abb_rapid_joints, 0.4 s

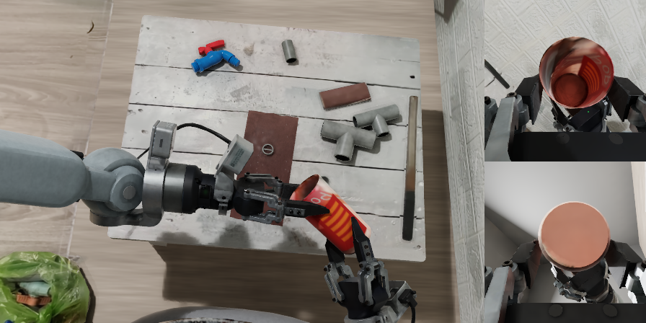R joints -111 70 21 115 110 -18 -41, 297 -128 453, 91 35 23, 6 43 -90, 57. L joints 151 49 -71 -107 -124 -17 43, 323 -91 473, 1 -100 -5, -58 -5 82, 58. Camera 129 -3 1239, 30 3 -95, 11 -99 0
T_ROB_R: MoveAbsJ [-110.6,70.5,21.0,114.7,109.9,-17.7,-41.0], vmax, fine, tool0;
T_ROB_R: g_MoveTo 57.4;
T_ROB_L: MoveAbsJ [151.2,49.3,-70.7,-106.8,-123.8,-17.1,43.2], vmax, fine, tool0;
T_ROB_L: g_MoveTo 57.8;

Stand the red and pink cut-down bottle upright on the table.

T_ROB_R: MoveAbsJ [-110.7,70.4,21.1,115.0,110.3,-17.7,-40.6], vmax, fine, tool0;
T_ROB_R: g_MoveTo 85.0;
T_ROB_L: MoveAbsJ [151.4,49.3,-70.6,-106.8,-123.7,-17.1,43.2], vmax, fine, tool0;
T_ROB_L: g_MoveTo 17.5;
